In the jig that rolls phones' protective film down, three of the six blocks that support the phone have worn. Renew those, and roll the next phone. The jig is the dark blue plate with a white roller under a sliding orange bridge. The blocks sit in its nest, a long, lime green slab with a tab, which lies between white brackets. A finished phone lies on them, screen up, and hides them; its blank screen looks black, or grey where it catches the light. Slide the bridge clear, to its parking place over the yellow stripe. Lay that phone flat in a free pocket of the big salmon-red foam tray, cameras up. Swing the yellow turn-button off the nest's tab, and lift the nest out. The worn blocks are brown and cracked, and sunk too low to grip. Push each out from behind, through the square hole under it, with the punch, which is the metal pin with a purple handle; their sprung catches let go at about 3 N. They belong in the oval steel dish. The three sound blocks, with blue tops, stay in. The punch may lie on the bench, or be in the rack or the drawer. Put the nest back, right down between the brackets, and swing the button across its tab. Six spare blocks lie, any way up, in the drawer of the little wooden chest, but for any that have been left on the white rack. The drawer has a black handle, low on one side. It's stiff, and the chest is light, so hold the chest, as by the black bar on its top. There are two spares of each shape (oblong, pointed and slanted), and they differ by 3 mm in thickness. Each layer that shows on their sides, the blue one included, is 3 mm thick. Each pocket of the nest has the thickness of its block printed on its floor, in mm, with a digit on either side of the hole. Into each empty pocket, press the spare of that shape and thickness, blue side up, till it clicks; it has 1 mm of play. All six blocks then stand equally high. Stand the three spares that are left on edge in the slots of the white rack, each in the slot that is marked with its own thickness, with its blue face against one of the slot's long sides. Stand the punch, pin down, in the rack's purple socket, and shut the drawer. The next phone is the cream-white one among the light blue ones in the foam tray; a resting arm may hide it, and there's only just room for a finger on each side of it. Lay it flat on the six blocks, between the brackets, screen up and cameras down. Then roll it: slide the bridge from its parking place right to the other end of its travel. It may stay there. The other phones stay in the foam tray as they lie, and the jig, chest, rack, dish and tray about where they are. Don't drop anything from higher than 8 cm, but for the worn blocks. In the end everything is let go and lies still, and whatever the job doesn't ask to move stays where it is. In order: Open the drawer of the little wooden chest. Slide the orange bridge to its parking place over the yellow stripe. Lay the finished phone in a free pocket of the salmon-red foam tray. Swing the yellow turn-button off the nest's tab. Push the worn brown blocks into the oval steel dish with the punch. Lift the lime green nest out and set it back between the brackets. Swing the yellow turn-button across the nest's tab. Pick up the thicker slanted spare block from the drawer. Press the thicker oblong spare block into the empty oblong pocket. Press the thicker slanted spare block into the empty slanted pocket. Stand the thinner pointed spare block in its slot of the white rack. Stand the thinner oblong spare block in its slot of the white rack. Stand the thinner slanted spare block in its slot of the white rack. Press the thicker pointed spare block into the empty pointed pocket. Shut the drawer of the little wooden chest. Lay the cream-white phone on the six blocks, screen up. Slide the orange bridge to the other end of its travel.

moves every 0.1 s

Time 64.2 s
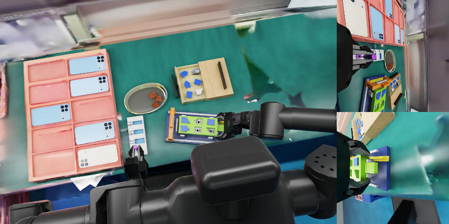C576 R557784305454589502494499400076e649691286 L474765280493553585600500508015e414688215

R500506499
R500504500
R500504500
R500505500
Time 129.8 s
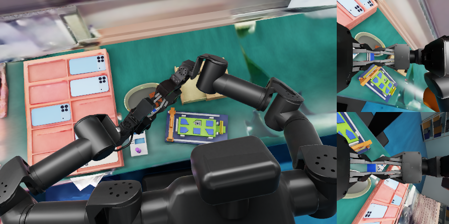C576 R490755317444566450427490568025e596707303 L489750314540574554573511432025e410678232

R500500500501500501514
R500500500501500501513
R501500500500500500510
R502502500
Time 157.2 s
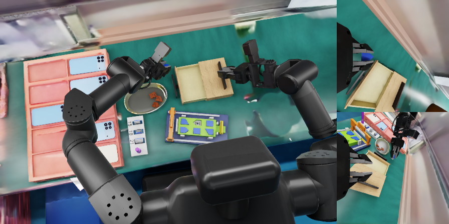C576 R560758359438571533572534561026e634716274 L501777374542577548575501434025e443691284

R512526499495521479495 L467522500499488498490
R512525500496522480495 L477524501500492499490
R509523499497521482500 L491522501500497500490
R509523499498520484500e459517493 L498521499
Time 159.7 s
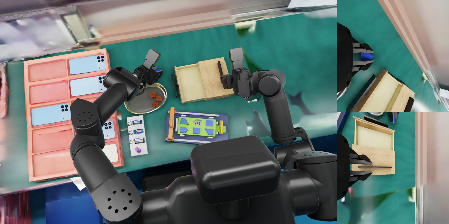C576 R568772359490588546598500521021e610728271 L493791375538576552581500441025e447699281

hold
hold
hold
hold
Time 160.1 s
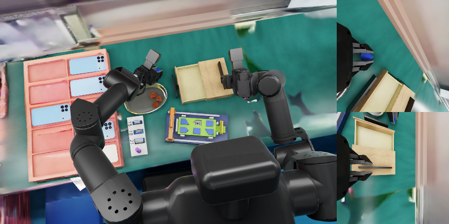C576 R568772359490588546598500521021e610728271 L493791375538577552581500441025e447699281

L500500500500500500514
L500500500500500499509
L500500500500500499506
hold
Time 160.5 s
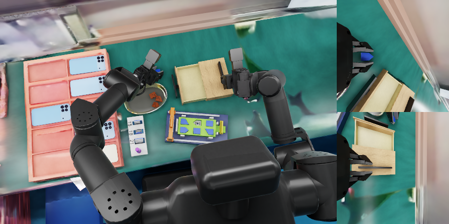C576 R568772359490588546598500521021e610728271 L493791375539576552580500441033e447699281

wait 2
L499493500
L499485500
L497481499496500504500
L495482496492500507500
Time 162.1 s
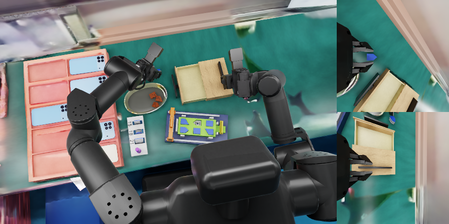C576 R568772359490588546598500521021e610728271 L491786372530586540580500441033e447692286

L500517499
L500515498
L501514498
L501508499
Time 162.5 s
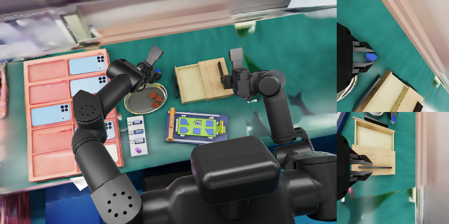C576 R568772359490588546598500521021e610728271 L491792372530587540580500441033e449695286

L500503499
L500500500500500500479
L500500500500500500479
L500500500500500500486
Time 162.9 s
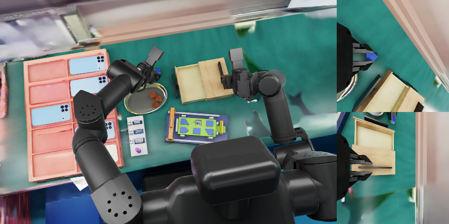C576 R568772359490588546598500521021e610728271 L491792372530587540580500441025e449695286

L500500500500500500488
L500500500500500500488
L500500500500500500488
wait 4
L500490500
L500481500
L499473503
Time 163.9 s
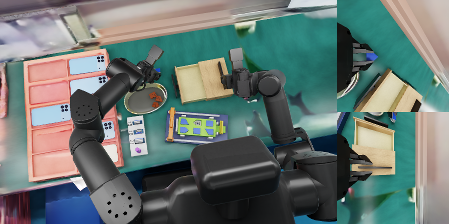C576 R568772359490588546598500521021e610728271 L491788371530587540580500440025e447693285

L499472502
L484478500
L470484498
L451493496
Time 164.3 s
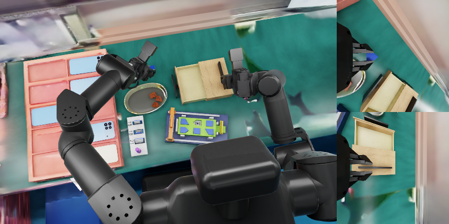C576 R568772359490588546598500521021e610728271 L483780371530587540580499440025e440688283

L444499494
L443506494e481503481
L448509495e487506484
L467514496
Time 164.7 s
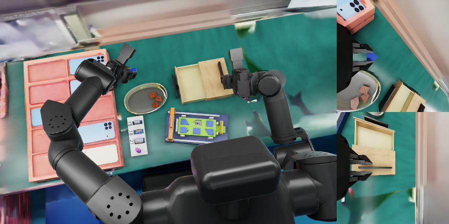C576 R568772359490588546598500521021e610728271 L462782368530586540580500440025e433689277

L479517497
L493518497
L499518498
L501511499
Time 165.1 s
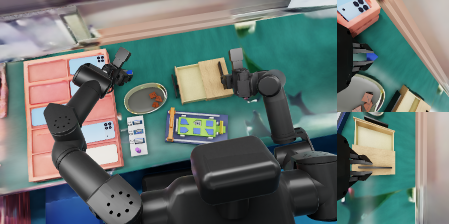C576 R568772359490588546598500521021e610728271 L459789368530587540580500441025e435692277

L500504499
hold
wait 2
L501502500
L501505500
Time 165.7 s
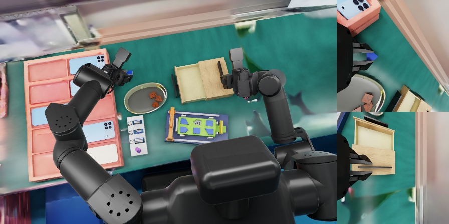C576 R568772359490588546598500521021e610728271 L459790368530586540580500441025e436692277

L500507499
L500507499
L500507499
L501507499
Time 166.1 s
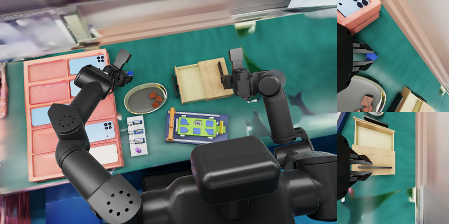C576 R568772359490588546598500521021e610728271 L459792368530586540580500441025e437693277

L500507499
L500500500
hold
L500500499
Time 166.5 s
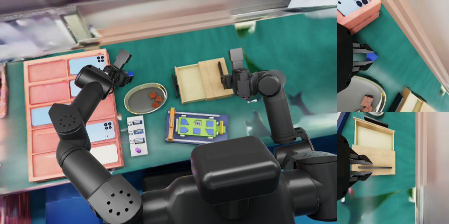C576 R568772359490588546598500521021e610728271 L459792368530586540580500440025e437694278

hold
hold
L498500499
L498500499
hold
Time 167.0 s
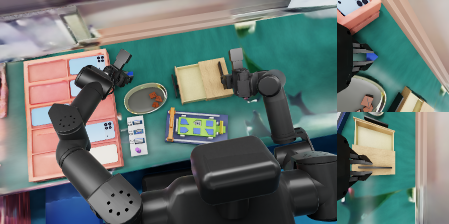C576 R568772359490588546598500521021e610728271 L459792368530587540580500440025e437694277

hold
hold
L500500500500500499514
L500500500500500499509
L500500500500500500506
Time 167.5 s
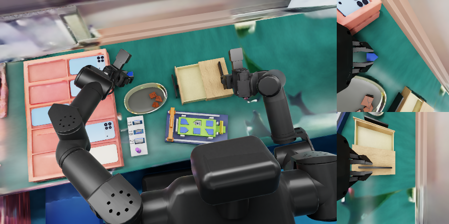C576 R568772359490588546598500521021e610728271 L459792368530586540580500440033e437693277

hold
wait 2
L500492500
L500485500
L500481503497500503500
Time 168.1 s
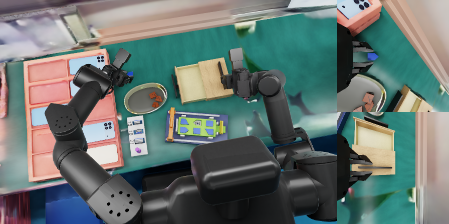C576 R568772359490588546598500521021e610728271 L458789367529588538581499441033e436691277

L501481503492500506500
L504484504492500507500
L504489504492500506500
L501496502495500504500
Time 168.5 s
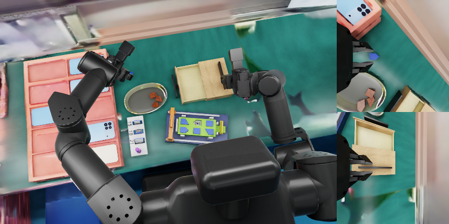C576 R568772359490588546598500521021e610728271 L459784367522594528581499441033e439687283

L501497504
hold
hold
hold
L501505501
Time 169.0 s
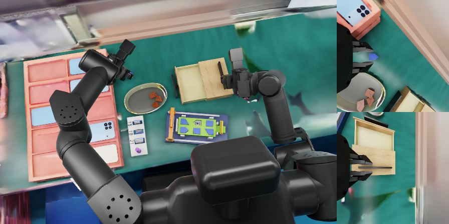C576 R568772359490588546598500521021e610728271 L459784368521594527581499441033e440687284

L501511502501502501500
L502516500
L501517498
L501515498
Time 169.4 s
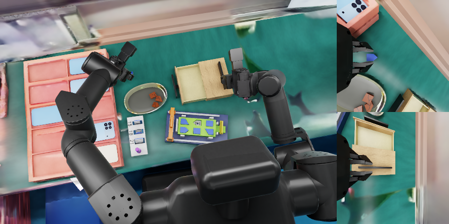C576 R568772359490588546598500521021e610728271 L459790369520594528580501440033e443689285

L501513498
L501508499
L501504499
L501501500500500499479
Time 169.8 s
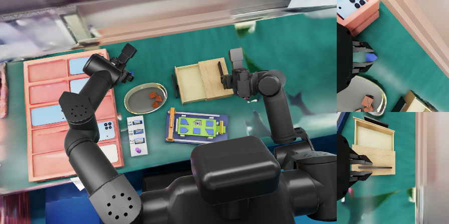C576 R568772359490588546598500521021e610728271 L459792368520594528580500440030e445691285

L501501499500500499479
L501501499500500500486
L501500500500500500487
L501500500500500500487
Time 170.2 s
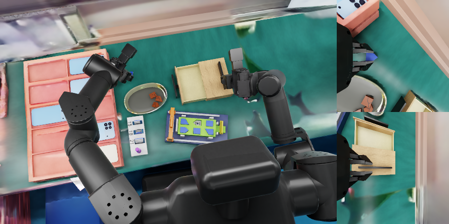C576 R568772359490588546598500521021e610728271 L459792368520594528580500440026e444691285

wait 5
L501490500
L501479500
L500471502500499499490
L501470503500498499490
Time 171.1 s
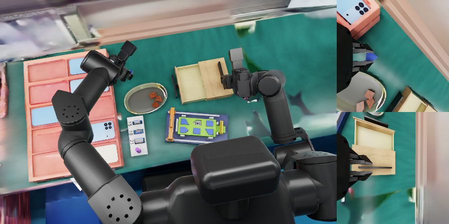C576 R568772359490588546598500521021e610728271 L459785368520594527581500441025e441687284

L511477503498486500490
L520484504495475501490
L532490504495471500490
L531494503496468500490
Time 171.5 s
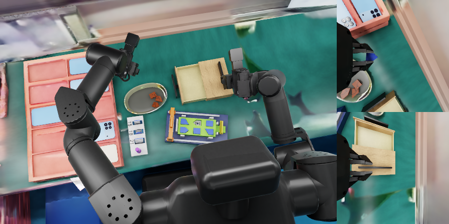C576 R568772359490588546598500521021e610728271 L466779369506596527597501475025e446688287

L530498501497467499490
L531500501498467499490e525532496
L531503501499466499490e526536492
L534505500500465497490
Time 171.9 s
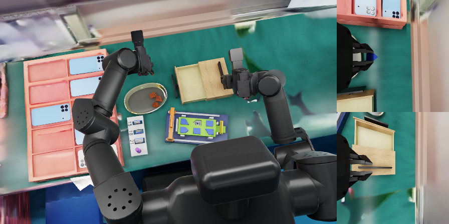C576 R568772359490588546598500521021e610728271 L477778370490596525597503525025e456700286

L532507499501466499490
L533507499503467500490
L533509499504468500490
L531511499505469501490
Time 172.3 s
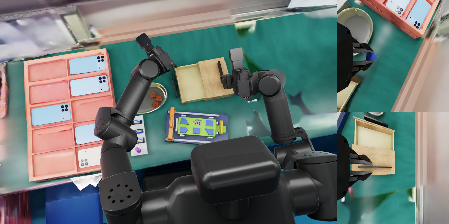C576 R568772359490588546598500521021e610728271 L488781371476595522573502569025e469709283

L523515499504478501490
L516519498502486500490
L505519499501492501490
L503519499
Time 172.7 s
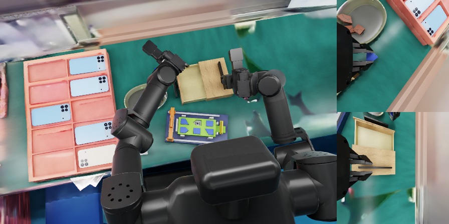C576 R568772359490588546598500521021e610728271 L494788371472594520559500581025e479711283

L499511499e501495504
L498502500e496496504
L496498503
L499499502
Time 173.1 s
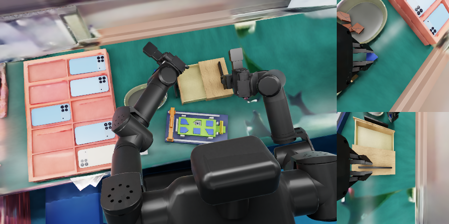C576 R568772359490588546598500521021e610728271 L494790371471594520559501581025e480710284

hold
hold
L499503501
L499505501
L500505500
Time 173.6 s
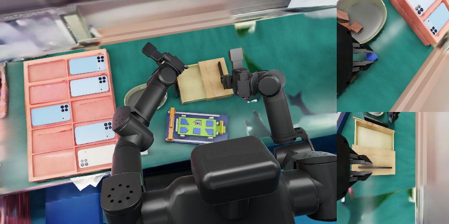C576 R568772359490588546598500521021e610728271 L493791371471594520559500581025e480710285

L501504500
L501505500
L501506500
L501505500e500495504
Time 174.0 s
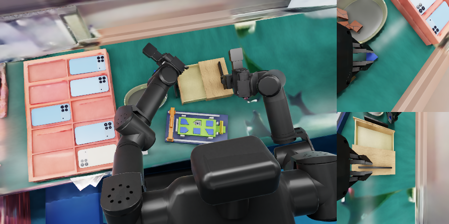C576 R568772359490588546598500521021e610728271 L494792371471594520558501581025e482709285

L500500500
L500500500500500500490
hold
hold
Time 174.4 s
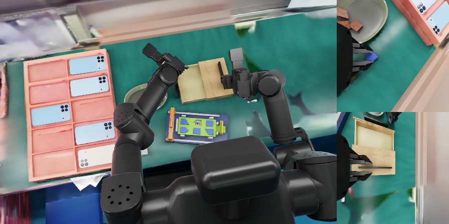C576 R568772359490588546598500521021e610728271 L494792371472594520558500582025e481708286

hold
hold
L501501500500500500514
L501501500500500500509
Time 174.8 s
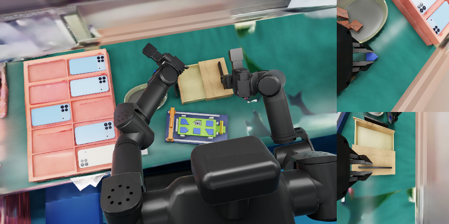C576 R568772359490588546598500521021e610728271 L494793371472594520558500582030e481708286

L501500500500500500506
hold
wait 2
R490498502501497501500 L500492500
R480496503502494502500 L500485500
